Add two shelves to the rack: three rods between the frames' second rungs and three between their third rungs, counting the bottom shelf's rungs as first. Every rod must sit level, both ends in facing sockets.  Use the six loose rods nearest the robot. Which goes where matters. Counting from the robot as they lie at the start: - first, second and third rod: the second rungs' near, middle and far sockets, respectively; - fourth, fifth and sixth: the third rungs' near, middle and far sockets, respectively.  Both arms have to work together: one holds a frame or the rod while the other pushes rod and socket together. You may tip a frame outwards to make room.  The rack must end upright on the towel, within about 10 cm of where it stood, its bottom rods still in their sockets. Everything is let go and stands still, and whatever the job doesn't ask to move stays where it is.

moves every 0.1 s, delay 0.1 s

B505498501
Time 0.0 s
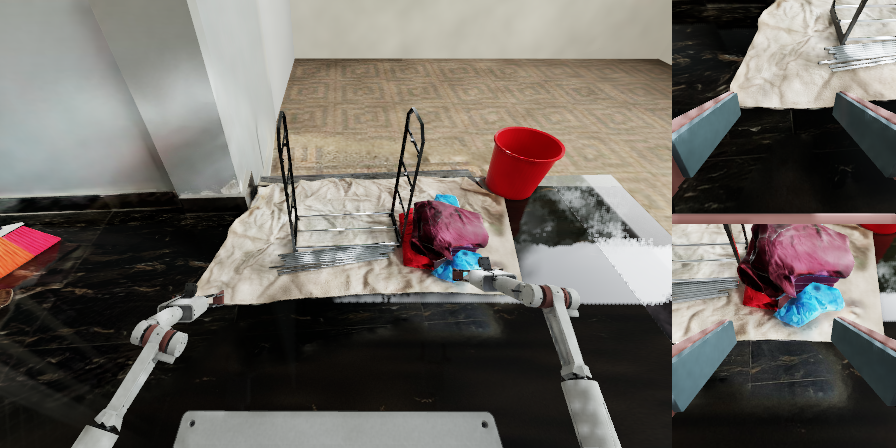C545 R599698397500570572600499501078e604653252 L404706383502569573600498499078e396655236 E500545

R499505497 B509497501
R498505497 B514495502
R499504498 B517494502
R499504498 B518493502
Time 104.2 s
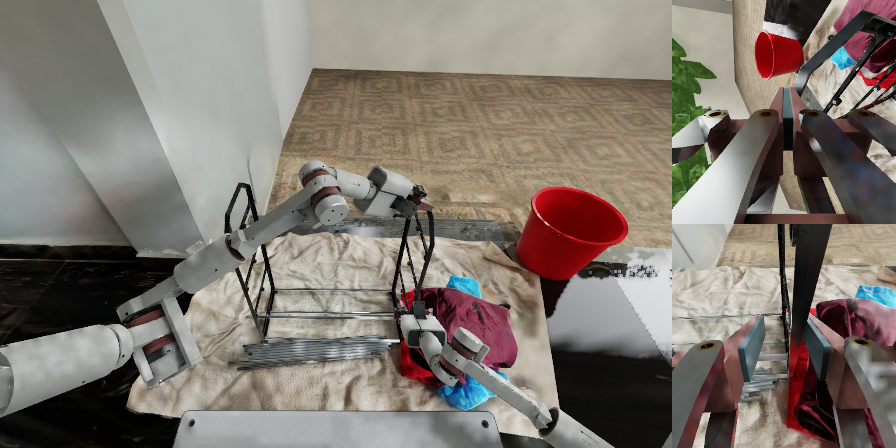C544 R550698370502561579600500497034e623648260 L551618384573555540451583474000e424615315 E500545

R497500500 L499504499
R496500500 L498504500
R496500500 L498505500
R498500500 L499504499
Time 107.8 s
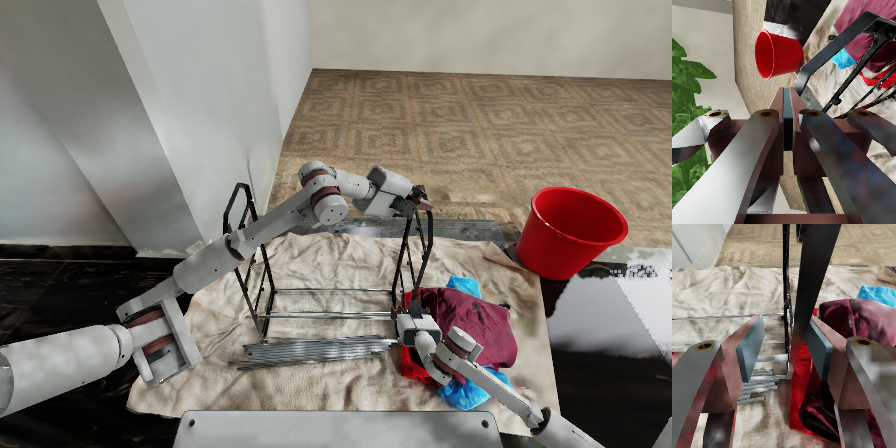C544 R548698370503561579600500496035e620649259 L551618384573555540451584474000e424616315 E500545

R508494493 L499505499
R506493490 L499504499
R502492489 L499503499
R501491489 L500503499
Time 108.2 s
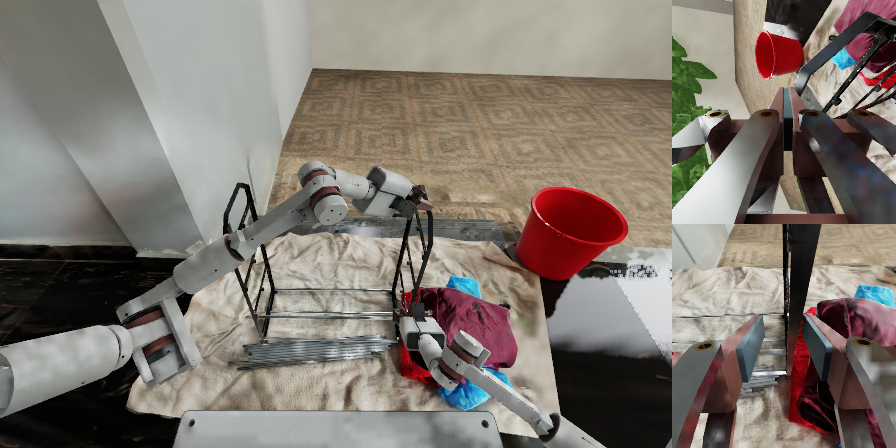C544 R548695366502561579600501497035e622649257 L551618384573555540451584475000e424616315 E500545

R501492489 L500503500
R501494492 L499503500
R500493491 L500501500
R501492490 L501498501
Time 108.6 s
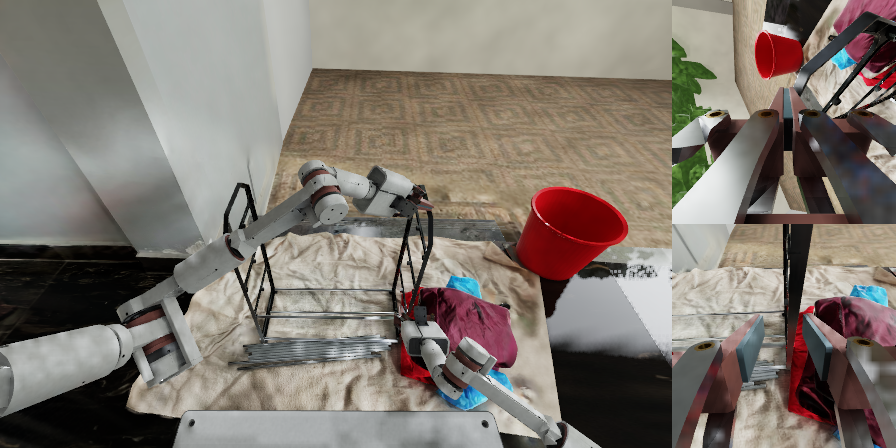C544 R548692362502561579600501497035e623649255 L551618384573555540451583474000e424615315 E500545

R501492489 L502496501
R500492489 L502496501
R500493491 L502496501
R501496495 L501493500
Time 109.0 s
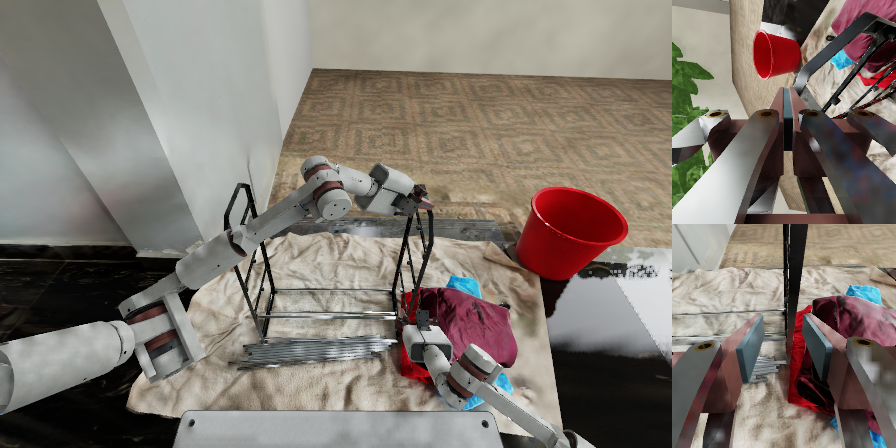C544 R548688357502561579600501497035e623650254 L551618384572557539450582474000e425614316 E500545

L500490500
L500489500
L500490500
L500491500
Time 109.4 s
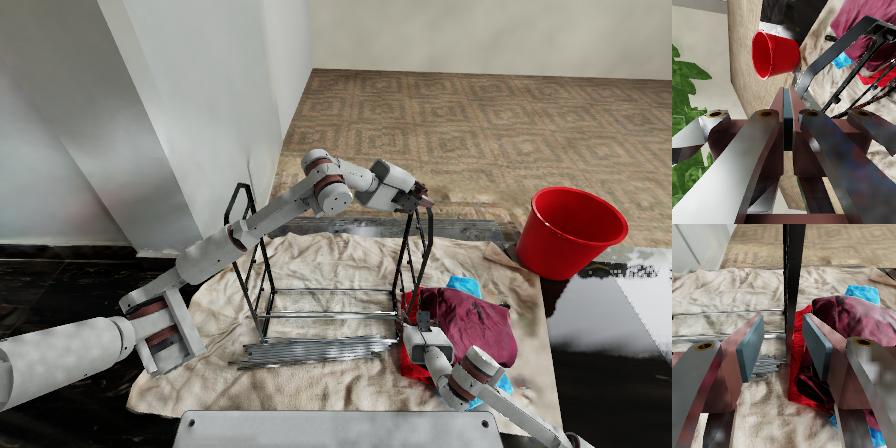C544 R548688357502561579600501497035e624650253 L551615384572558539449582473000e425612317 E500545

L500494500
L498496499500500500540e495495505
L496497499500500500540e492496505
L494497499500500501536
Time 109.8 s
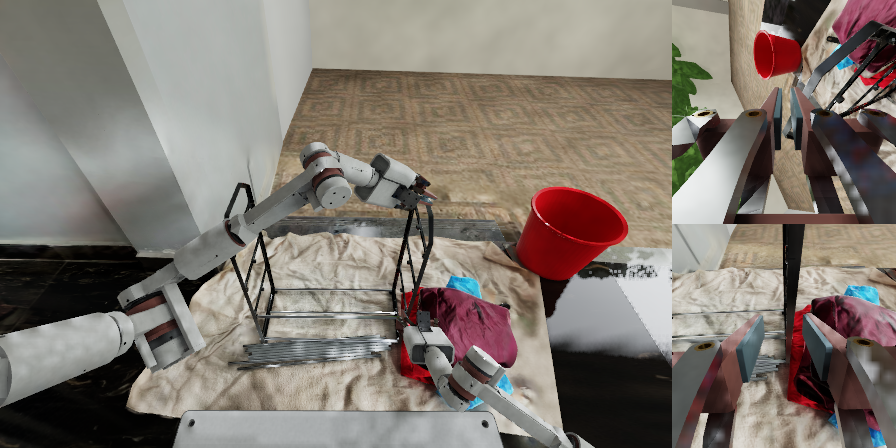C544 R548688357502561579600501497035e624650253 L550613384572558539449582473027e425610318 E500545

L495496499500500500517
Re496502496 L496496499500500500505
Re496502496 L496498499
L497497499
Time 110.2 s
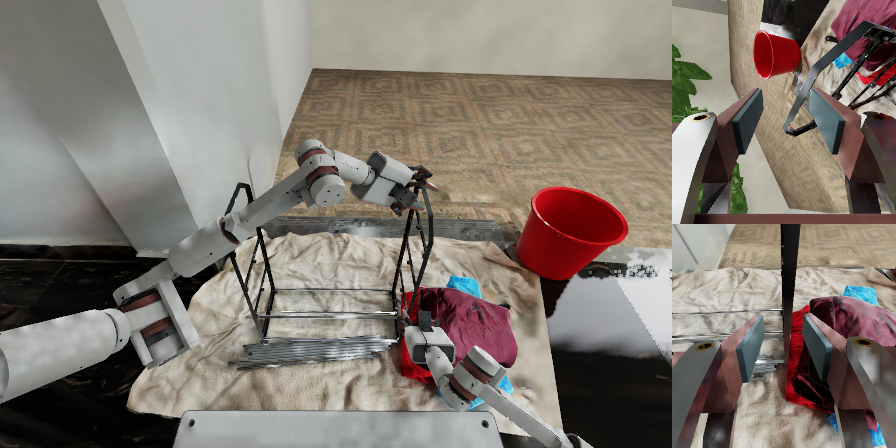C544 R549688357502562579600500497035e624650252 L549612383572558539448581473043e423610319 E500545

L497498499
L497498499
L497497499
L497497499
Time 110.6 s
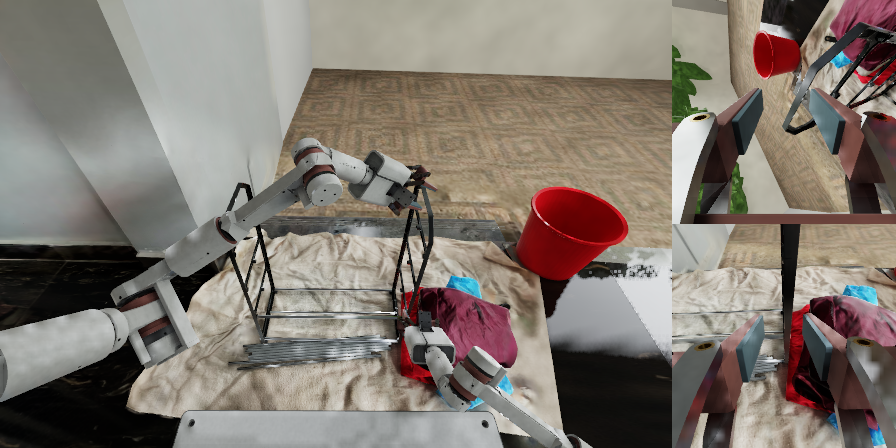C544 R549688357502562579600500497035e623650252 L548611383572558539448581473043e422610319 E500545

L497497499
L497498499
L497498500
L497498499
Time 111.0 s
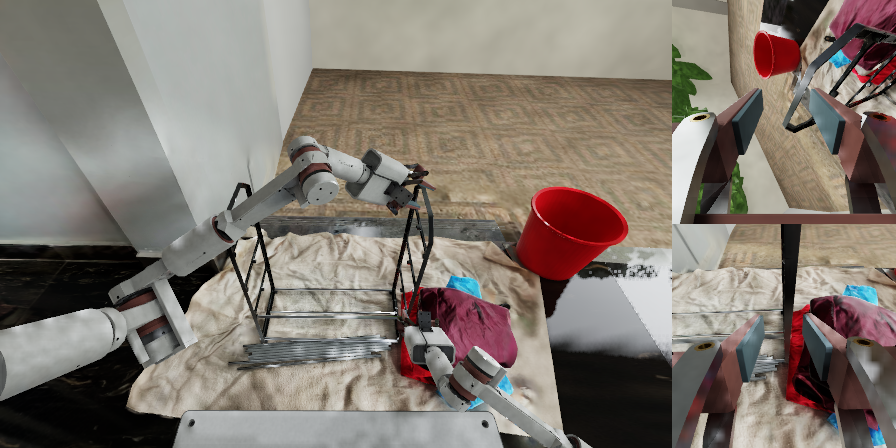C544 R549688357502562579600500497035e623650252 L546610382572558539448581473043e421610319 E500545

L497498499
L498498500
hold
hold
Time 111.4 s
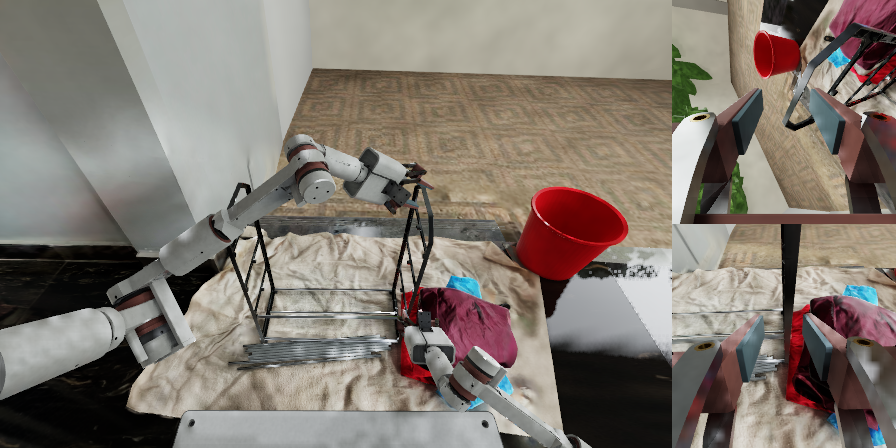C544 R549688357502562579600500497035e623650252 L546609382572558539448581473043e420610319 E500545

hold
L497505499499499500500e498502499
L488518497494496502500e494506497
L476536493488493504500e489509495
L465550488484489506500e483513493
L453562483480485508500e478516490
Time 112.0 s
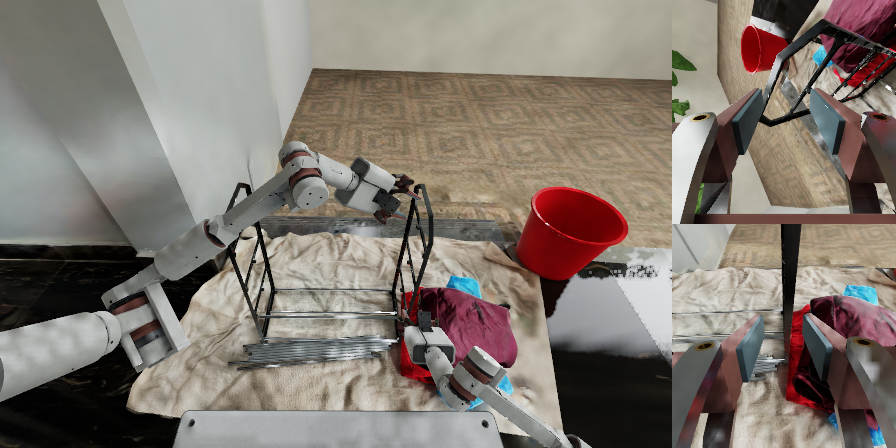C544 R549688357502562579600500497035e623650252 L536623380564568536449573455043e416613317 E500545

L444568477478483509500e475519488
L435572471477480511500e472519486
L429571465476478513500e471519484
L426567460478477514500e471518483
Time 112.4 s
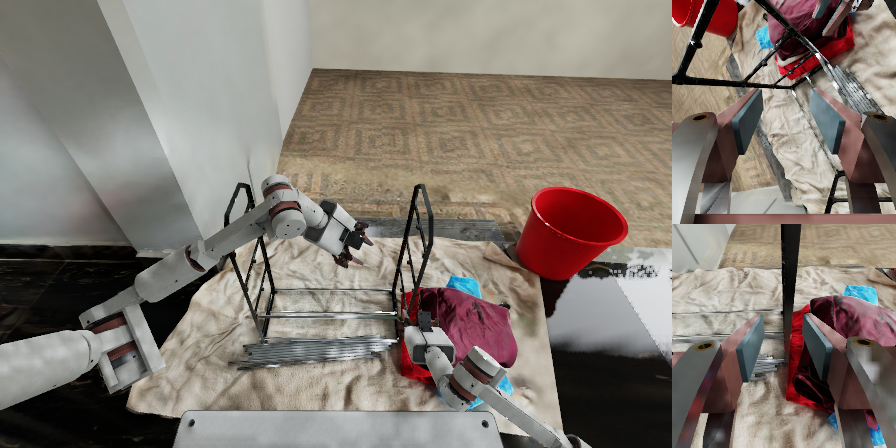C544 R549688357502562579600500497035e623650252 L508652368542587525459543419043e405621312 E500545

L425560457480477515500e471517482
L426552456482478515500e472515482
L431543458485479515500e474513483
L439534460488482514500e478511484
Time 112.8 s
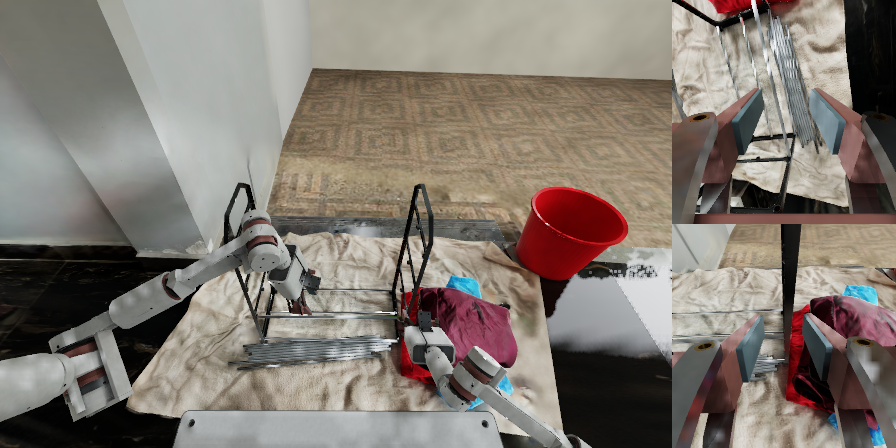C544 R549688357502562579600500497035e623650252 L477675350514599510485512402043e394627305 E500545

L449524466491485512500e481508486
L462516475493489509500e486505490
L478509485496494505500e492503494
L492504494499498502500e497501497
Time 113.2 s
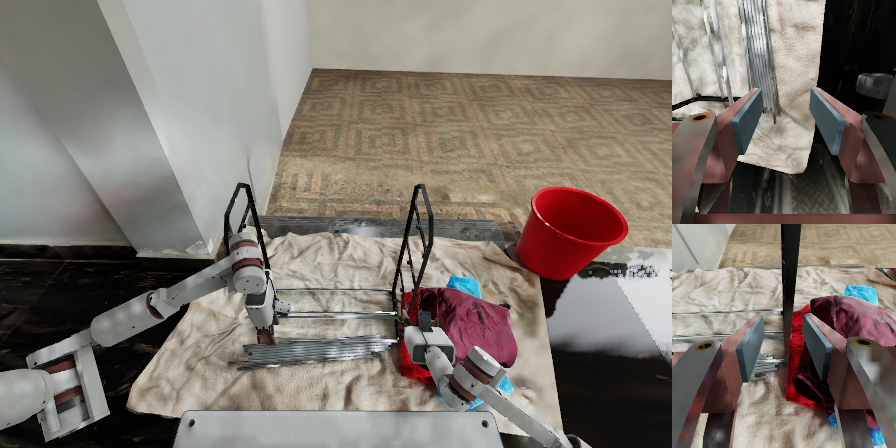C544 R549688357502562579600500497035e623650252 L460682339500600500501500400043e388630301 E500545

hold
hold
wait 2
L501506503500499499500e501502498
L504522511500497498500e504507493
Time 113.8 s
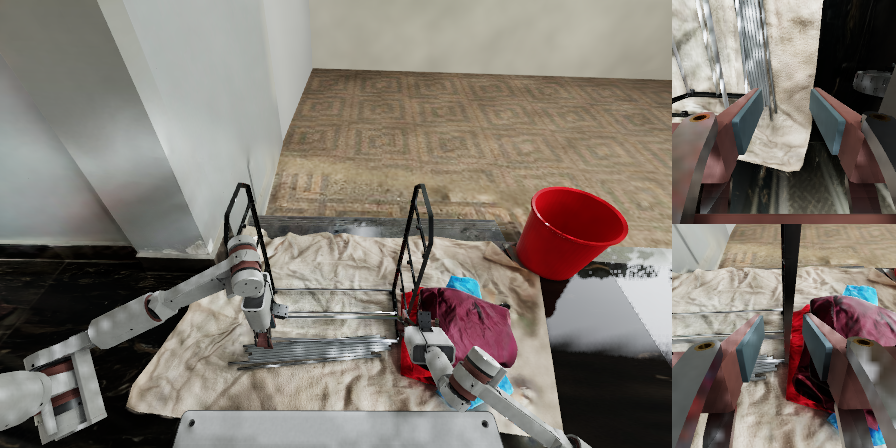C544 R549688357502562579600500497035e623650252 L461683338500600500502500400043e388631299 E500545

L504545520500496498500e508513487
L500565524499495498500e511517481
L492579522499495499500e512519476
L483587515500496501500e512520474
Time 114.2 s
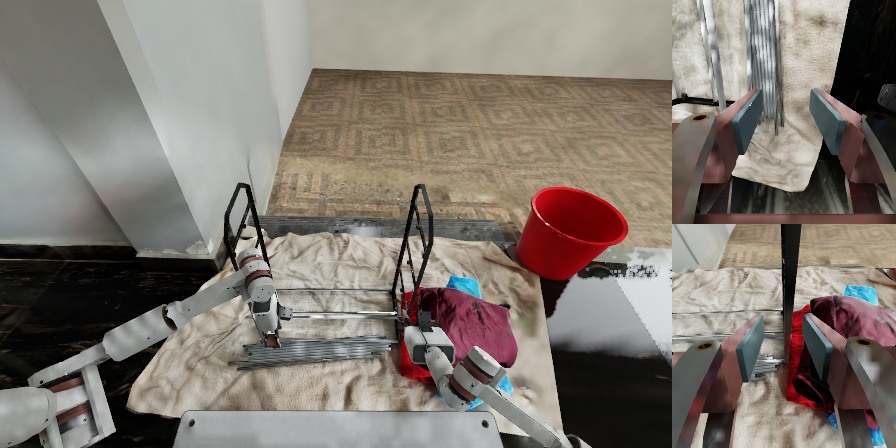C544 R549688357502562579600500497035e623650252 L460709349503600501508501400043e391637293 E500545

L476588505499498502500e512519473
L473580496499500503500e511516476
L476563490e508512480
L485539490499500502500e505507487
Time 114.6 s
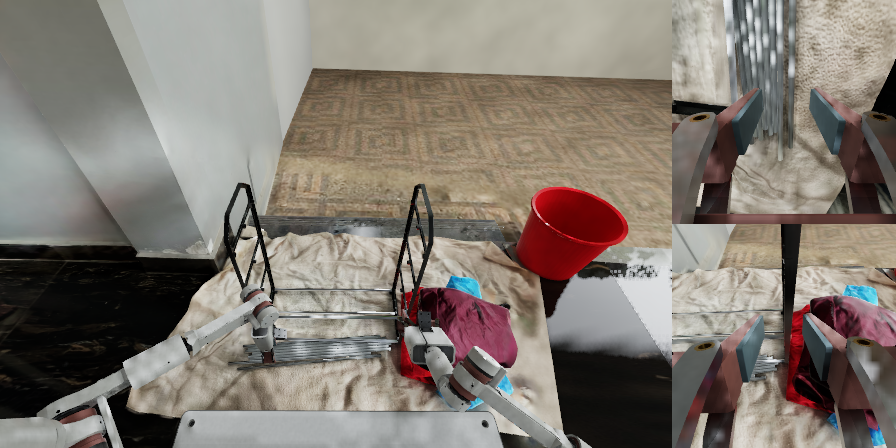C544 R549688357502562579600500497035e623650252 L450742349500600501509501400043e395643284 E500545

L494515495e503502496
L499502499
hold
hold
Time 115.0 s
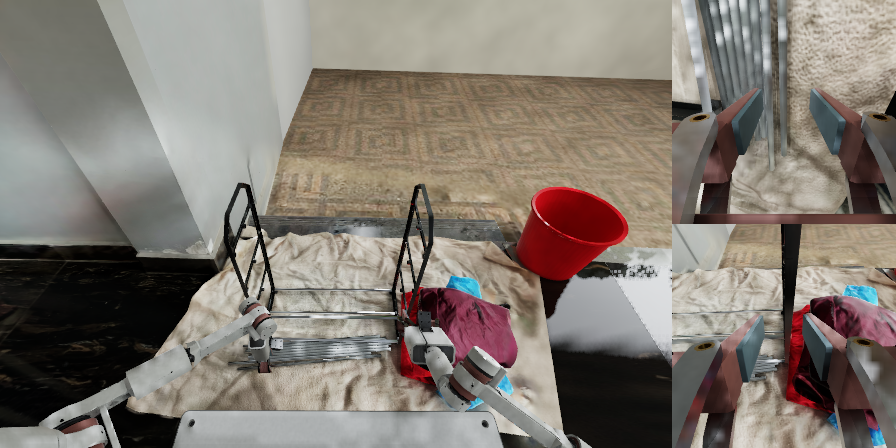C544 R549688357502562579600500497035e623650252 L448746348499600500510500400043e396644281 E500545

hold
L500505497500501500481
L500511494500501500481
L500513493500501500487
L500511494
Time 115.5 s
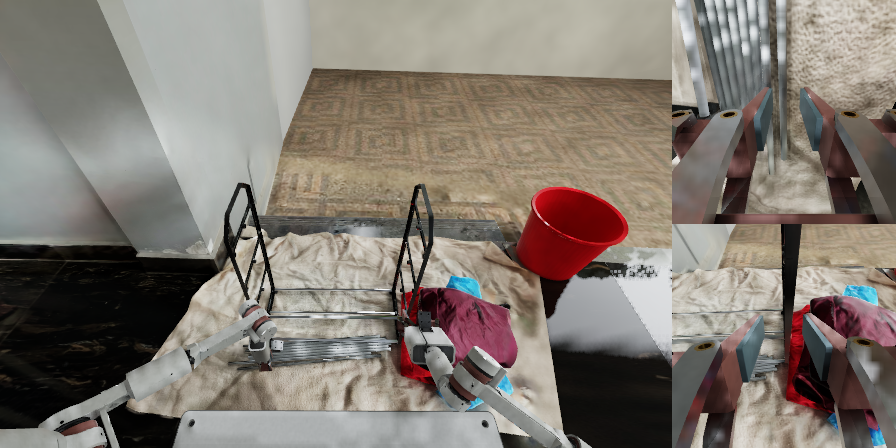C544 R549688357502561579600500497035e623650252 L448749347499600501509501400024e396645281 E500545

L500510497
L500511499
L500509495
L500505490
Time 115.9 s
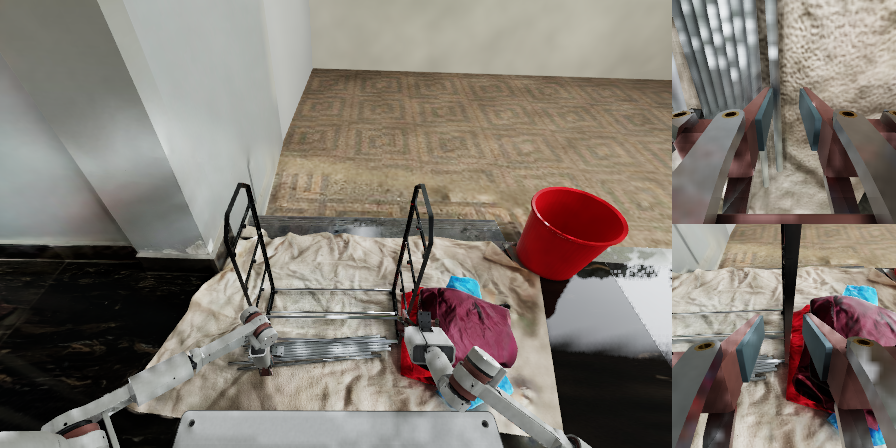C544 R549688357502561579600500497035e623650252 L448753346499600501508501400024e397645279 E500545

L501503493
L500501492
L500499491
L500499490
